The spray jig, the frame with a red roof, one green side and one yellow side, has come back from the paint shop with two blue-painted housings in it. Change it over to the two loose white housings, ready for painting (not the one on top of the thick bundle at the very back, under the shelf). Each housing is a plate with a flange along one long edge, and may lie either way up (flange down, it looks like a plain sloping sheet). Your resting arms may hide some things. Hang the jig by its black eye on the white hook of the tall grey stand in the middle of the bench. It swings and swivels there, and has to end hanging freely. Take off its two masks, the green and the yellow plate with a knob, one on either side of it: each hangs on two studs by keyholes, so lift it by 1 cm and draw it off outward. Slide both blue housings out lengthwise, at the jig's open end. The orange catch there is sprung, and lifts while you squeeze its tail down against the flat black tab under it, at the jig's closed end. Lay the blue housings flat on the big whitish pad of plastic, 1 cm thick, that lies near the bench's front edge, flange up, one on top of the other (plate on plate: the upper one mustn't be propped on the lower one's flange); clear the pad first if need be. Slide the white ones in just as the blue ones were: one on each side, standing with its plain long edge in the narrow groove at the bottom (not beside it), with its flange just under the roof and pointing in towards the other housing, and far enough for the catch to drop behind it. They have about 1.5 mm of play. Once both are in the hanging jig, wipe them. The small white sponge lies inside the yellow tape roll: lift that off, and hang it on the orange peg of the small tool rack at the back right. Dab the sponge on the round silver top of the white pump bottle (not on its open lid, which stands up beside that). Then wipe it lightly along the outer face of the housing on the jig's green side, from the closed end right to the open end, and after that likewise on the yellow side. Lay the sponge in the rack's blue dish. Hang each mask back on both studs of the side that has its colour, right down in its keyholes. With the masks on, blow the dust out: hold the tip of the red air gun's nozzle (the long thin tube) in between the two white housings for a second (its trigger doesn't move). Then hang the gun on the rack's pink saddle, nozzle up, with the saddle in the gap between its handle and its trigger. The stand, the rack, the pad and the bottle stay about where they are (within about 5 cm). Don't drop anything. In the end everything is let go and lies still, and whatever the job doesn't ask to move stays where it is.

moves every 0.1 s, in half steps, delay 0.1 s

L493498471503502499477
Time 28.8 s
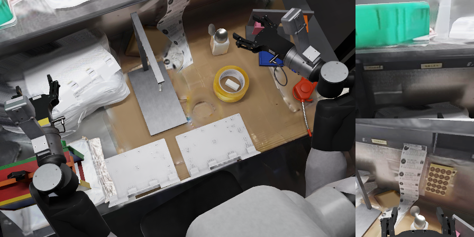C574 R541708370433528568571502570070e591733258 L409701327464523591593502536067e463731205

L487496442506504501477
L476496424508504502485
L479500424506504501500
L480498422505502503500
L482498423505504503500
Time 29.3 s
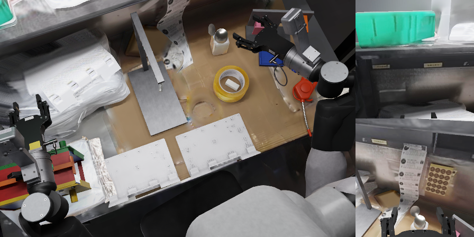C574 R541708370433528568571502570070e591733258 L405699310469516594595501531048e465731191

L482500423505504503500
L482500423505502503500
L485500425505502503500
L486502423505502503500
L487506421505502503500
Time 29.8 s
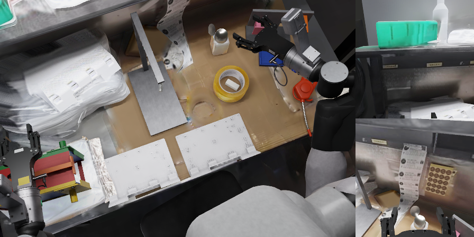C574 R541708370433528568571502570070e591733258 L402699294472510595596501528048e471729177

L487508421505500503500
L492514424503500502500
L497516425503500502500
L498518423
L502534432502496501500
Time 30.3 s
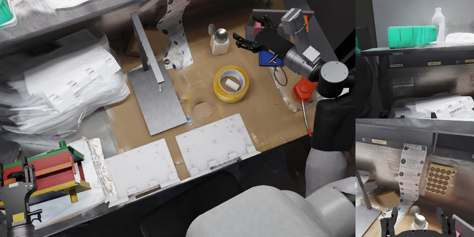C574 R541708370433528568571502570070e591733258 L402701275474505596596502526048e481725166

L506548441
L505554450
L500536468
L500532479499498497500e513484477
L504532484e511482476
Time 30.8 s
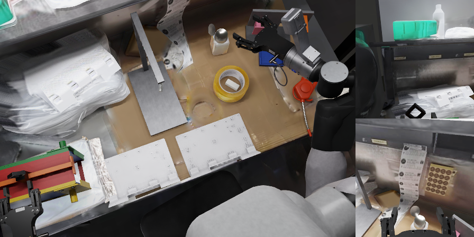C574 R541708370433528568571502570070e591733258 L403710265472504596596502528048e491721161

L505538487498498496500
L503530490
L502524492
L502522492e501486482
L504518493e497484480
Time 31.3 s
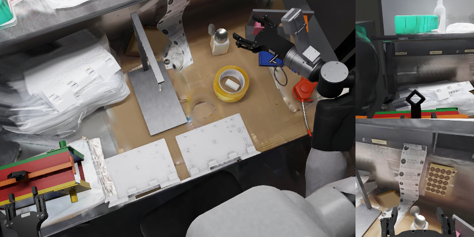C574 R541708370433528568571502570070e591733258 L403716263471504595596501529048e493719158

L504520493
L503518495
L501516494
L502510497
L501506498e497492489
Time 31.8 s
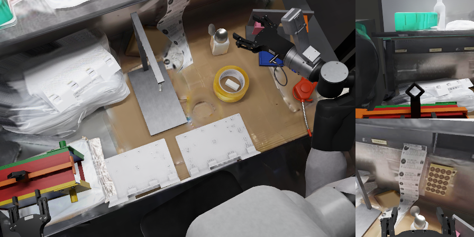C574 R541708370433528568571502570070e591733258 L404719261471505596596501529048e493717156

Le496492491
hold
hold
hold
L492502518501498498500
L486504536
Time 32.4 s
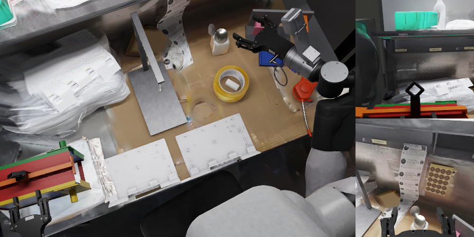C574 R541708370433528568571502570070e591733258 L403720262470505595595500530048e491717156

L487500543
L488500537
L489500531
L493500517
L495498513
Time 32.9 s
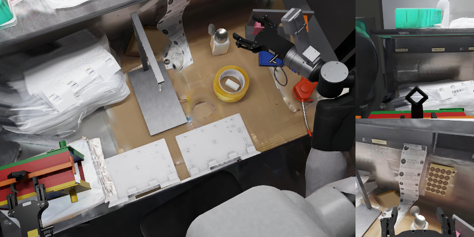C574 R541708370433528568571502570070e591733258 L401720270470505595595500530048e487721159

L494500515
L493500517
L494500515
L494500515
L494500515
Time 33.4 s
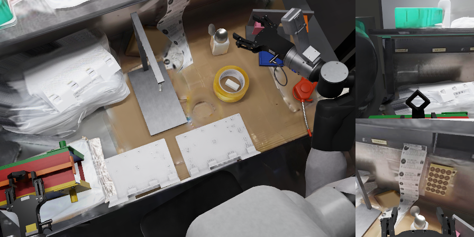C574 R541708370433528568571502570070e591733258 L399720274470505595595500530048e484722161

L496500511
L499500506
hold
hold
hold
L498500499500500500460
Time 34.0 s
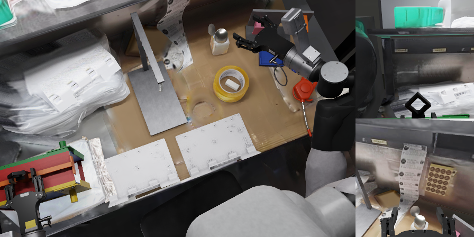C574 R541708370433528568571502570070e591733258 L399720275470505595595500530048e483723162

L498500499500500500460
L500500500500500500464
L500500500500500500478
L500498500500500500478
L500498500500500500478
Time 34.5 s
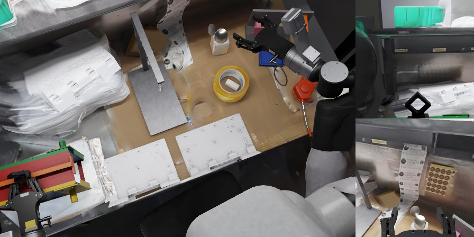C574 R541708370433528568571502570070e591733258 L399720275470506595595499530022e483723162

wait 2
L500480500
L500460500
L498442499
L500432500
L528452511505506507490
L557470525510512510490
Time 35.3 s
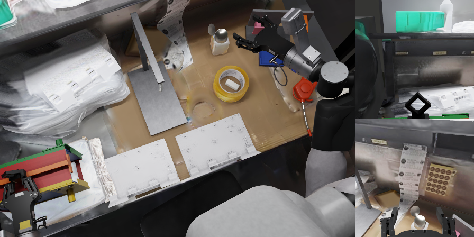C574 R541708370433528568571502570070e591733258 L402711276472505596596501528022e483722161

L571488529509514508490
L571490529510512506490
L572486527512512507490
L572486527510512506490
L569486528510512506490
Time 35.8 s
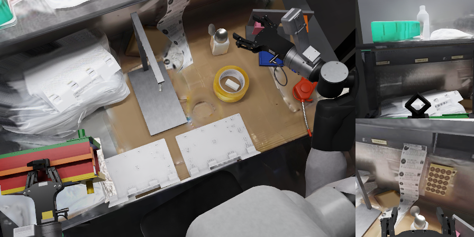C574 R541708370433528568571502570070e591733258 L417711282481498598598504519022e487722161

L571484529510514506490
L569484528510514506490e503494490
L569482528510512506490e499494490
L573484530509512505490
L570482531510514503490
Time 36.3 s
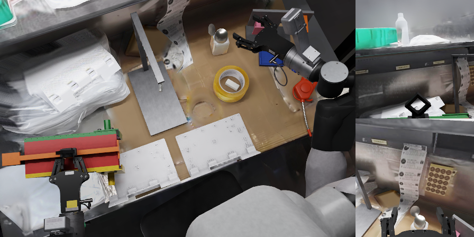C574 R541708370433528568571502570070e591733258 L434710290492492599599508509022e489721160

L566480533510514503490
L565480535508512502490
L564480534507512499490e487506506
L564480537507512499490e483506506
L568482539504514500490
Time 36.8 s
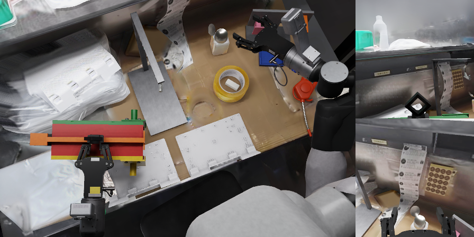C574 R541708370433528568571502570070e591733258 L450710298502489599600508499022e489722162

L563484538504512498490
L561488539500510496490
L561490542498510495490
L561488539498512496490e484514523
L561486539498510496490e482514524
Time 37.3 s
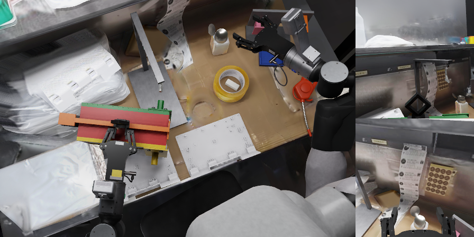C574 R541708370433528568571502570070e591733258 L466711309512494599599503488022e487726167

L563488538495510497490
L561486535495508497490
L538480522
L532476516500504500490
L532480513497504501490e483506513
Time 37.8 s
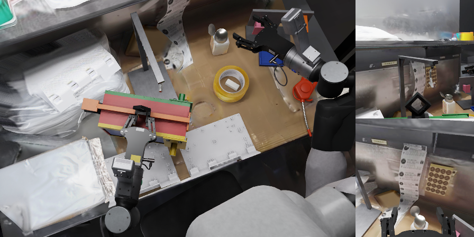C574 R541708370433528568571502570070e591733258 L476712315516501599599501484022e485728172

L532476513498504499490e481506512
L529480510
L523480508500504500490
L518482508
L515478506503502499490
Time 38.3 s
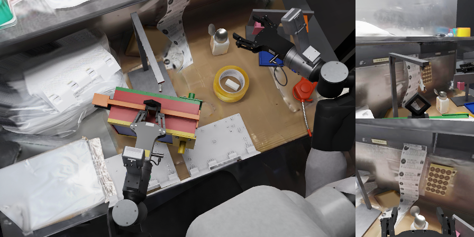C574 R541708370433528568571502570070e591733258 L482712317519505598598500481022e483729174

L517480507
L515480506501502498490e488504509
L515480506e483504509
L510480503
L504482500
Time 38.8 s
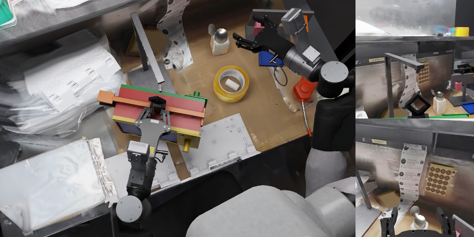C574 R541708370433528568571502570070e591733258 L485711319520507598598499480022e481730176

L500484500
L500484500
L500484500
L500486500
L500486500
L500488500
L500488500
L500488500
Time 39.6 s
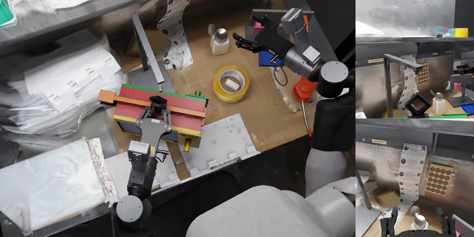C574 R541708370433528568571502570070e591733258 L486710319520506598598499480022e481730176

L500492500
L500496500
hold
hold
L504498509499496502490
L507498516499492502490
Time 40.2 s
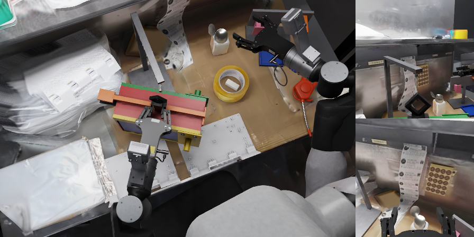C574 R541708370433528568571502570070e591733258 L485709320518506598598500482022e482730177

L510498519500494500490
L508502518499496497490
L502504517
L504502518498496499490e484504516
L502504517e479504516
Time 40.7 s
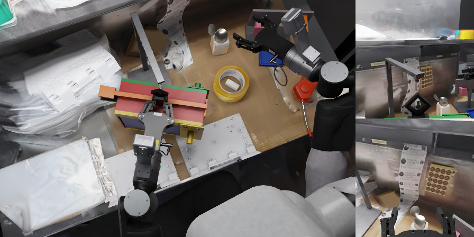C574 R541708370433528568571502570070e591733258 L486709323513505599599499487022e483731181

L506504517499498502490
L504506518
L504504518500496500490
L501506510
L502510504e479500500
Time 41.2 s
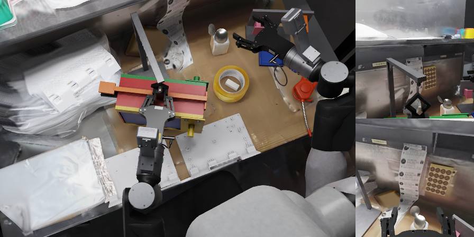C574 R541708370433528568571502570070e591733258 L486709327511505599599500489022e481732184

L502516501e474498497
L503522499
L503516499
L503516499
L503518499
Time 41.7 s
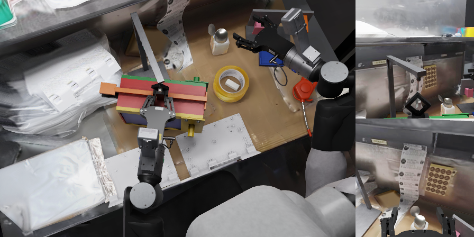C574 R541708370433528568571502570070e591733258 L486711327511505599599500489022e478732183

L501520498
L501514498497516501490
L504510498497532501490e434496506
L493508501500534504490
L490510501499534506490
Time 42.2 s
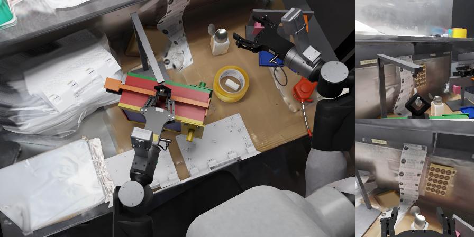C574 R541708370433528568571502570070e591733258 L488712326530504595595499470022e470731185

L492510502497534505490
L492510502500534504490
L491510504500536504490
L491512504498536503490
L490512506498534503490
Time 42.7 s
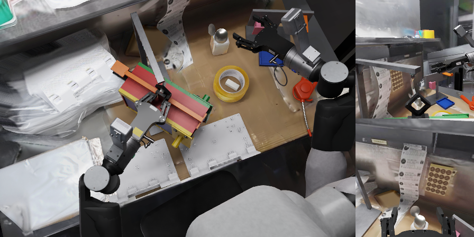C574 R541708370433528568571502570070e591733258 L489712326560504580580502440022e454728193

L491512504498534503490
L493512505498534503490
L493510505498536503490
L494510506497536501490
L494512506497534501490
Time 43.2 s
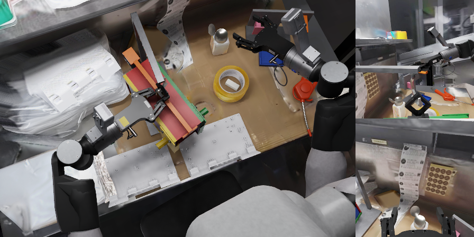C574 R541708370433528568571502570070e591733258 L489712325585504553553504415022e442721210

L497512505497534501490
L497512505496536502490e462450575
L499512506496536502490e436420576
L494512506498536503490
L490514506497520505490
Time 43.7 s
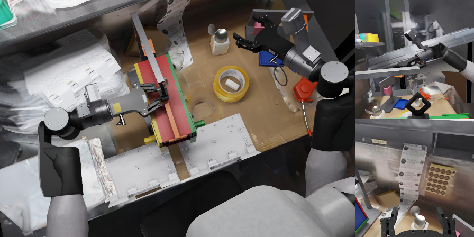C574 R541708370433528568571502570070e591733258 L491712325597501525525505403022e434711223

L484516507497506510490e476456523
L488512505497482505490
L494506503496466500490
L495506493496478500490
L498506492
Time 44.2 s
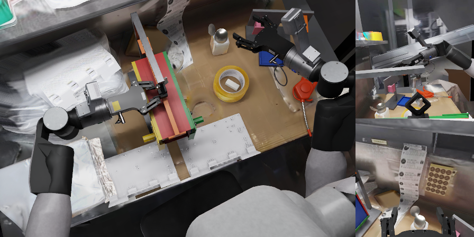C574 R541708370433528568571502570070e591733258 L489712326593505536536505407022e426702222

L496506500
L496506502
L496506502
L495506502
L495506502
L496506502
L496506502
L495506502
L495506502
L496506502
L496506502
R489510482501484498472 L495506502
R479522468500470496472 L495506502
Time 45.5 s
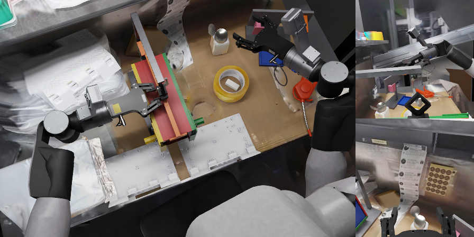C574 R539708368429527565568501573061e593732258 L489712325593505536536505407022e425702221

R482532462499466493481 L496506502
R481532461499466493500 L496506502
R482532460499466493500 L495506502
R478532458499464493500 L495506502
R478532458498464495500e562472517 L496506502
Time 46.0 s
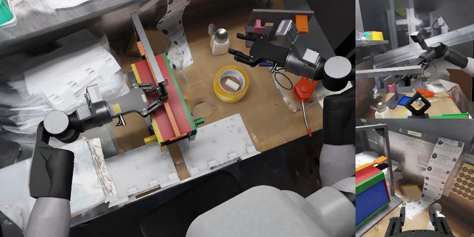C574 R533715356412531537538498592042e605728261 L489712325593505536536505407022e425702221

R478532458500464496500e567466520 L496506502
R482538455499464493500 L495506502
R478534453498464495500 L495506502
R477528455499464497500e543466534 L496506502
R477524455501464498500e547460538 L496506502
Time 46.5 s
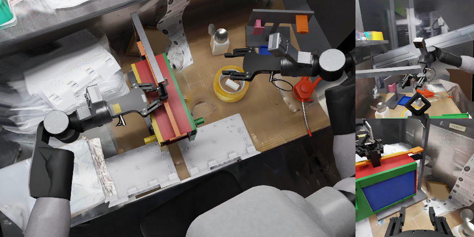C574 R527721345406533507507497600042e615722268 L489712325593505536536505407022e425702221

R483534453500464496500 L495506502
R482532451498462496500 L495506502
R480526454499464497500e522468547 L496506502
R480522454503464499500e523462548 L496506502
R485526453501466498500 L495506502
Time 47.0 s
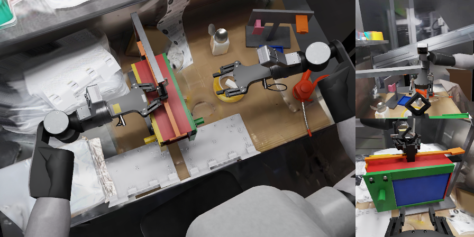C574 R523728333408534479477496597042e621715276 L489712325593505536536505407022e425702221

R487520458500472500500 L495506502
R489514466500478500500e514468536 L496506502
R496508482501488498500e521464528 L496506502
R500510488501490498500 L495506502
R498510483500488500500 L495506502
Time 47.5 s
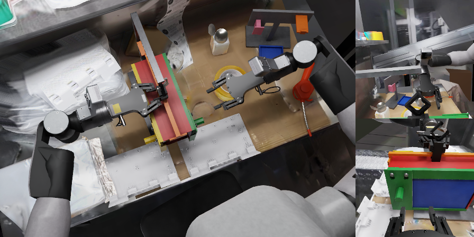C574 R521731325413534464460496592042e624708283 L489712325593505536536505407022e425702221

R496508482500488500500e509476521 L496506502
R497504485502490501500e515468522 L496506502
R501508489501492498500 L495506502
R499506490500494500500 L495506502
R498504487500492500500e508476518 L496506502
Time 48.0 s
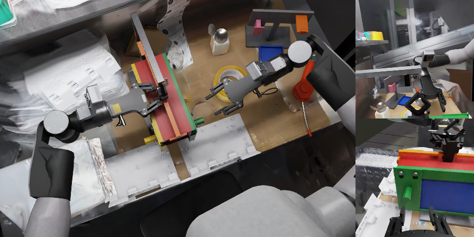C574 R520733321416534457453496588042e625704287 L489712325593505536536505407022e425702221

R498504487500492500500e509470524 L496506502
R502506497 L495506502
L495506502
L496506502
L496506502
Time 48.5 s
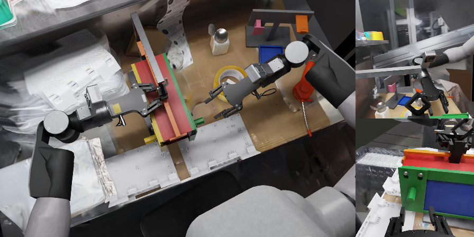C574 R520733320418534454450496586042e626702290 L489712325593505536536505407022e425702222

L495506502
L495506502
L496506502
L496506502
L495506502
L495506502
L496506502
L496506502
L495506502
L495506502497504501490
L495506504497510501490
L496506507498510499490
L497506505498510499490
L496506502497512501490e500480532
L497506505497512501490e499474534
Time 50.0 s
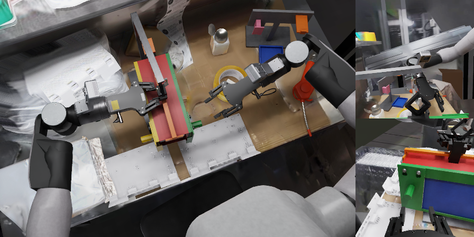C574 R520733320418534454450496586042e626702290 L489712325597505524524505403022e427701227

L497508505
L497506505
L496506502
L496506502
L496506502
L496506502
L497506501
